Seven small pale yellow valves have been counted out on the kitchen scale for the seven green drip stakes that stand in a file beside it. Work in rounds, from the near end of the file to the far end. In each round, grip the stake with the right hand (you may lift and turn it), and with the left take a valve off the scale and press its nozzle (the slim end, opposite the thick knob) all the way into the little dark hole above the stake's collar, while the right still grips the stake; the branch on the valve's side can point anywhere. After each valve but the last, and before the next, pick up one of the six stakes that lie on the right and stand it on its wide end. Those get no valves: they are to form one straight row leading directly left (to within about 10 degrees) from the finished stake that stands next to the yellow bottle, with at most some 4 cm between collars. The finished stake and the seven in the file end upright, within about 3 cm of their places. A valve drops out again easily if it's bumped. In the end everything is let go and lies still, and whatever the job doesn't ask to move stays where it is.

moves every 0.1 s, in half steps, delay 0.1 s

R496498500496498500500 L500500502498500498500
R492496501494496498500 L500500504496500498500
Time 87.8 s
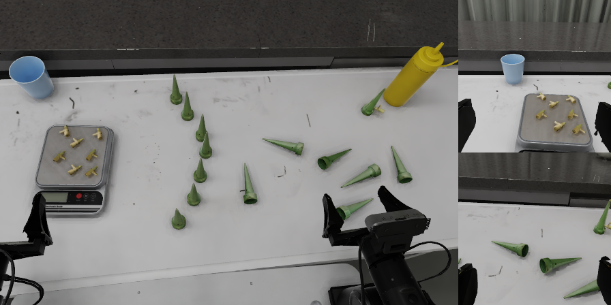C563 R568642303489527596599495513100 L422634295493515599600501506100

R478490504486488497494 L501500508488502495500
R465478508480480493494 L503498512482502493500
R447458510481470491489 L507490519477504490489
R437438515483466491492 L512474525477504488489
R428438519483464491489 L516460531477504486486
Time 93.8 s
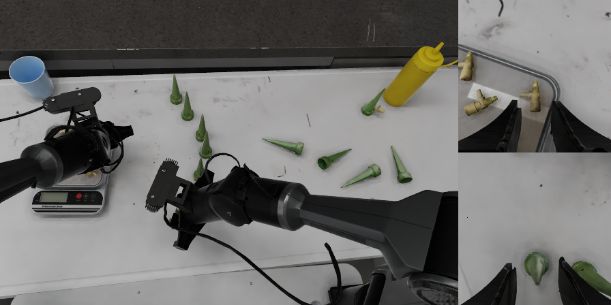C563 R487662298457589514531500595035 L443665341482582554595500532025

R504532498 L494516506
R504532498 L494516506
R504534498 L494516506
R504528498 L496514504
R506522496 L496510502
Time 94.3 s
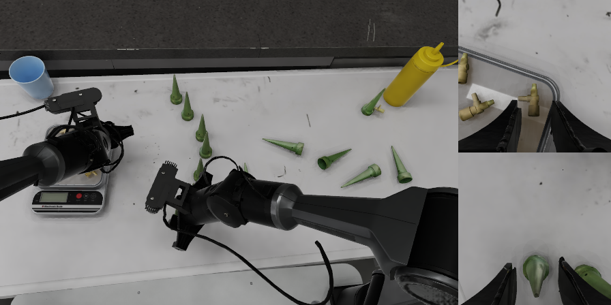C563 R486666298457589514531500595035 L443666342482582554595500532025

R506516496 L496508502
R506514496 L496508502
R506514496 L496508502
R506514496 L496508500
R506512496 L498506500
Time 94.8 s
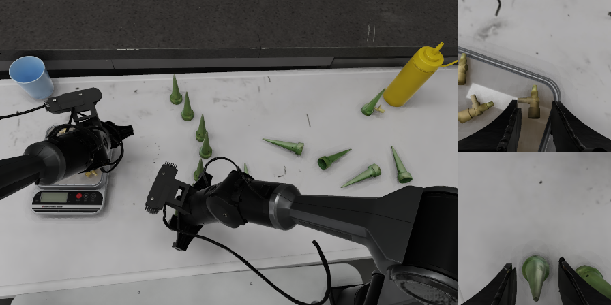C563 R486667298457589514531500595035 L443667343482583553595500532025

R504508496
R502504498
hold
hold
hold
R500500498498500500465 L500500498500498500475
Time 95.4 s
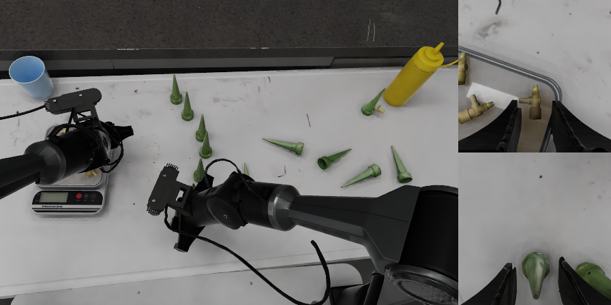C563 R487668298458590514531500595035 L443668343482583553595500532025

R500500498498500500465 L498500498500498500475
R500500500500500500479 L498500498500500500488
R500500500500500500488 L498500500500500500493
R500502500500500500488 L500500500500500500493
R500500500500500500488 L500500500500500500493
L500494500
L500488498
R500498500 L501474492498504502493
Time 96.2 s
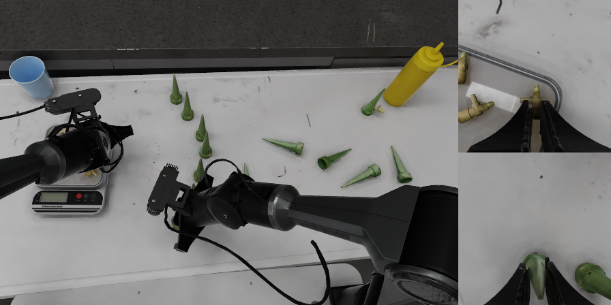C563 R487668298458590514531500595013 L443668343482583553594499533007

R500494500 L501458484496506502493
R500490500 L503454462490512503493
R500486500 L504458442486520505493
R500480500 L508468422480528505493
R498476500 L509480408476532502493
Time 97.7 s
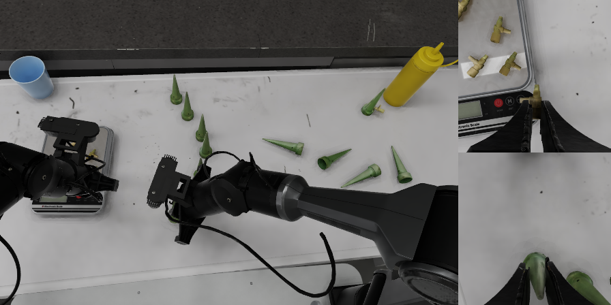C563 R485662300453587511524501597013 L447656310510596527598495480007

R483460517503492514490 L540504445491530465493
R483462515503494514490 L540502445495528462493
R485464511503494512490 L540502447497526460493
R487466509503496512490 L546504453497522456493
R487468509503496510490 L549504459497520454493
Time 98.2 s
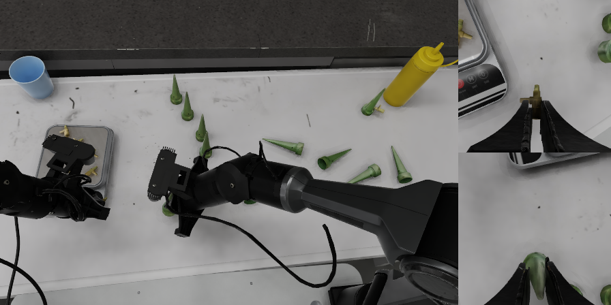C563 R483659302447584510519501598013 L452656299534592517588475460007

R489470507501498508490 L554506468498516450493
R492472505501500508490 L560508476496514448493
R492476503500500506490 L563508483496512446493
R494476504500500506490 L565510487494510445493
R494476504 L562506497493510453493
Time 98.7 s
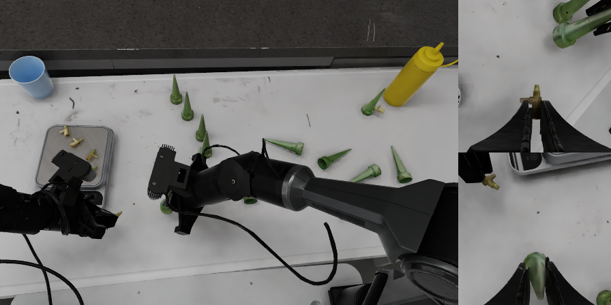C563 R483658303445583510518500598013 L459658293558580512573455448007

R494478502 L560500502493510461493
R494480502 L554496506490508469493
R496488500 L550492506490506473493
R498494500 L546488507492506475493
L544486507492506477493
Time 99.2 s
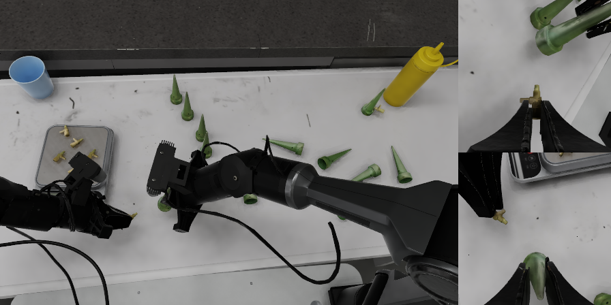C563 R482655303444582510518500598013 L465661294568573507563446443007

L544486507491506479493
L544486505491506481493
L540484503491504481493
L534484500491502481493
L530484498491498481493
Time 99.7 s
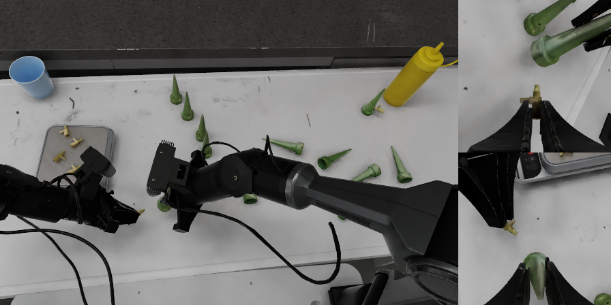C563 R482655303444582510518501598013 L468662297570572503559446440007

L528484496491498481493
L529484494491498481493
L529484494491498481493
L524486496491498485493
L516490497495498490493
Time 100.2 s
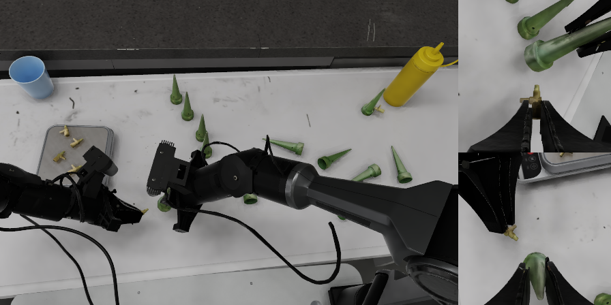C563 R482655303444582510518501598013 L470661296573569502556442441007

L510494499496498494493
L504496500
hold
hold
hold
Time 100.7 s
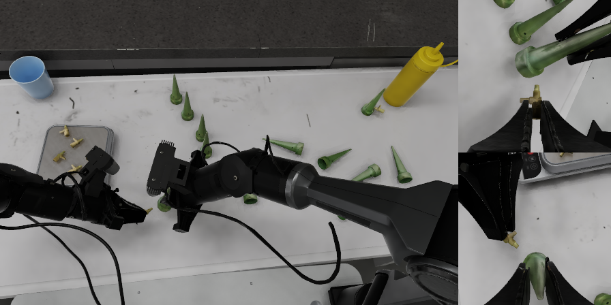C563 R482655303444582510518501598013 L471660296575566501555439443007

hold
R502502500500502500490
R502502498498504498490
R504508494496512494490
R507512492495518490490
R509516489495522488490
R509518489495524488490
R509520489497526488490
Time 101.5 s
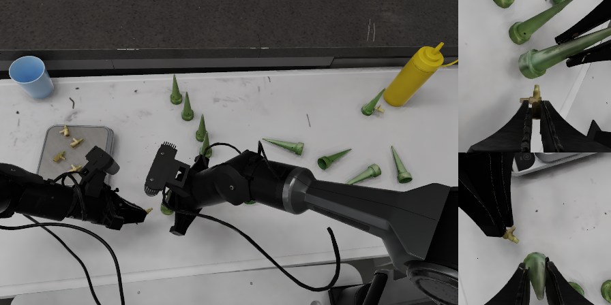C563 R483657302449585512528503596013 L471660296575566501555439443007

R511520489499528488490
R511522489501528488490
R511524491503526490490
R511526491503526492490
R513530489503526492490
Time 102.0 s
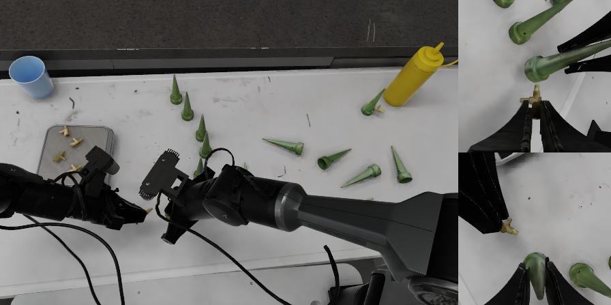C563 R484659300458588520547502588013 L471660296575566501555439443007

R513532489503528492490
R513534491503530492490
R512534495501534492490
R512534497499538490490
R512532499499542490490
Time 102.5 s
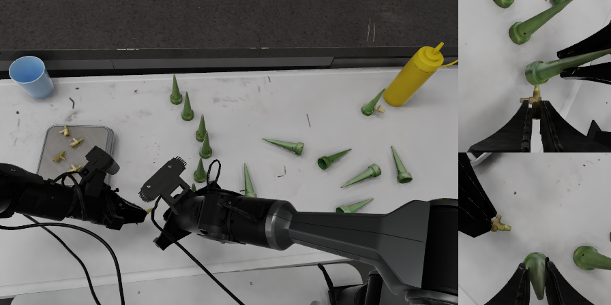C563 R486662298466590529567502574013 L471660296575566501555439443007

R508528503503542492490
R504524504506542494490
R506526506508542495490
R507526509508534495490
R509526509509528493490
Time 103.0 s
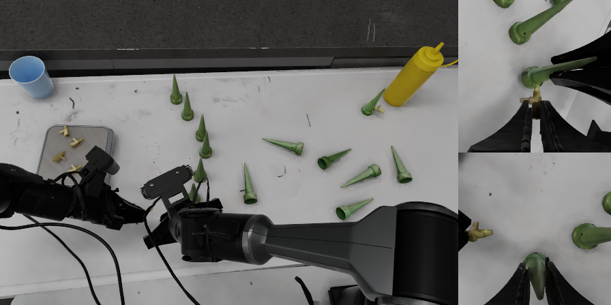C563 R486666297478590536587502548013 L471660296575566501555439443007

R509518509509514493490
R509512509509504491490
R509508511509498491490
R509508511509494491490
R509508509507494490490
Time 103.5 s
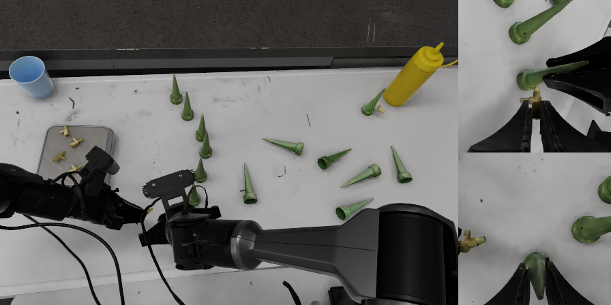C563 R486668297481590539592503538013 L471660296575566501555439443007

R511508509507494490490
R510508507507496490490
R510506507505496492490
R508506503
R506504502
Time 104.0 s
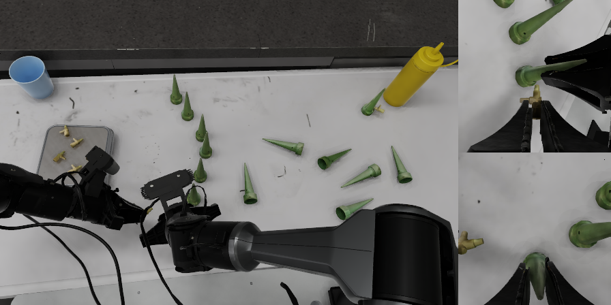C563 R486668298482589541591500541013 L471660296575566501555439443007

R506504502
R506504502
R506504500
R506504500
R504504500
R504504500
R504504500
R504504500
R504502500
R504502500
R504502500
R504502500
R504502500
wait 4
R502502500500500500524
R502502500500500500524
R500502500500500500518
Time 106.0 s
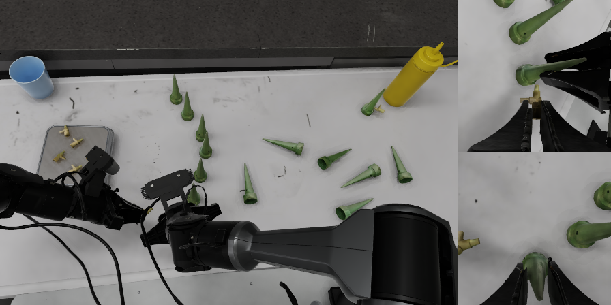C563 R487669298484590541591497541025 L471660296575566501555439443007

R486490499502498506500
R482486497501498508500
R484486497501498508500
R484486499502498506500
R482486497500490506500
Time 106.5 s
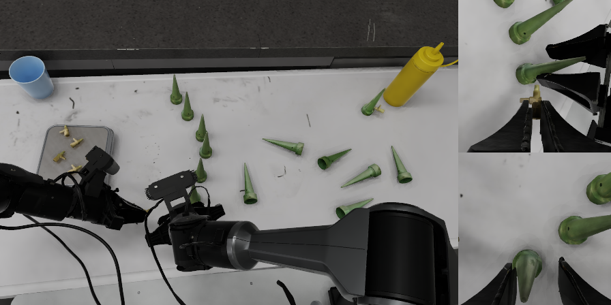C563 R489670298486590541591496540035 L471660296575566501555439443007

R480488495500480506500
R478488492499466508508
R482490493497458508508
R494494494498456504507
R500496496498456502500
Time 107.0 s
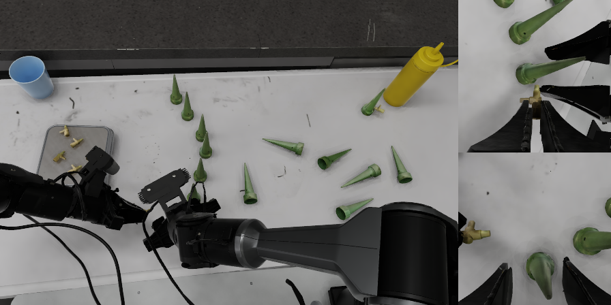C563 R486668298476590538583498556043 L471660296575566501555439443007

R500496496498458502500
R498494496498458504500
R496494496498462506500
R496494498500464506500
R492494497500468506500
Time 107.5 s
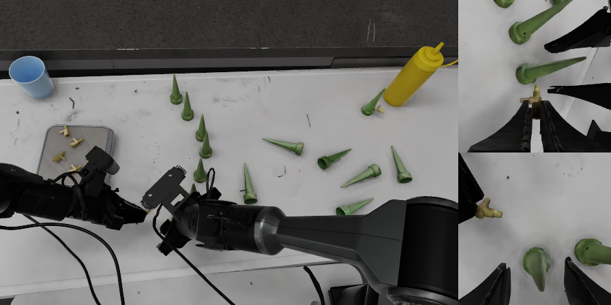C563 R487668297469591528563498578045 L471660296575566501555439443007

R490494499499470508500
R490496499499472508500
R490496499499472508500
R490496501499472508500
R488494503501472508500
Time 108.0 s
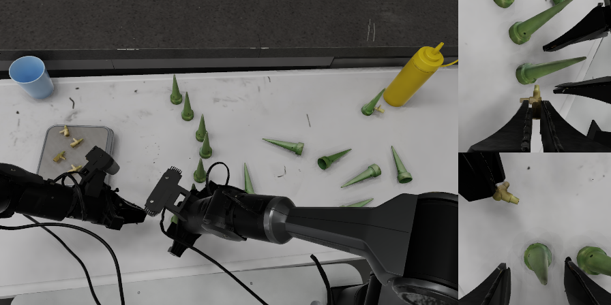C563 R488668296464591519544498590045 L471660296575566501555439443007

R488494503501474508495
R490494503501474508495
R492496501499472508494
R494498500500470506500
R494500502498470506494
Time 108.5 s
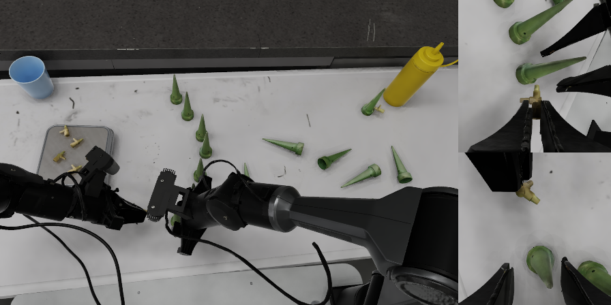C563 R488668296460591511521498598039 L471660296575566501555439443007

R494502504498472506495
R493502510498482506495
R491502513498492506500
R489502511498500506500
R489500507496504506500
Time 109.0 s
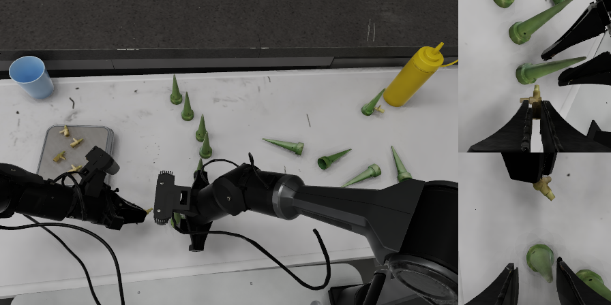C563 R488668296457590503503497600032 L471660296575566501555439443007

R490500505496506506500
R490500505496508504500
R490500505496508504500
R492500503496508504500
R494500504496506504500
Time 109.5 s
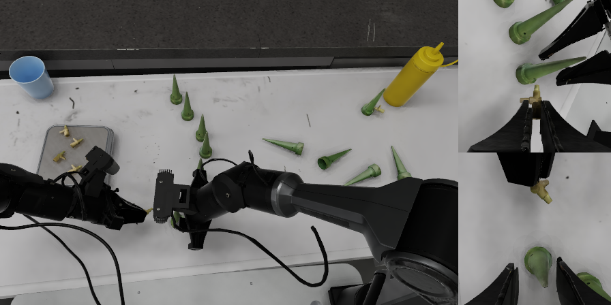C563 R488668297457590503503498600032 L471660296575566501555439443007

R496500504
R498500504
hold
hold
hold
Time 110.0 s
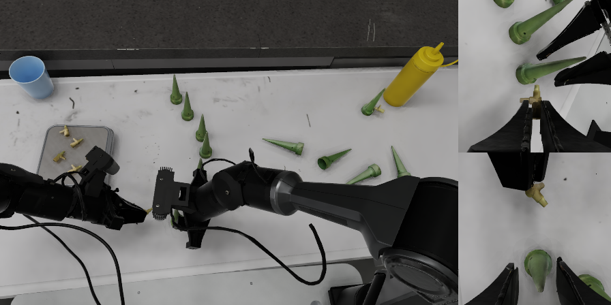C563 R487668297456590502505500600032 L471660296575566501555439443007

R500500500502500500468
R500500500502500500468
R500500500502500500483
R500500498500500500488
R500500498500500500488
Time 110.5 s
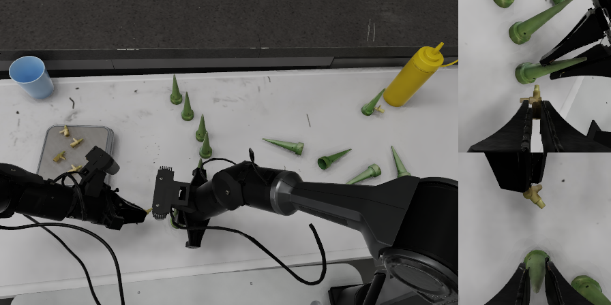C563 R487668298455589503505500600013 L471660296575566501555439443007

R500500496500500498488
R500496496
R500492498
R498476502500500502490
R496462506500502506490
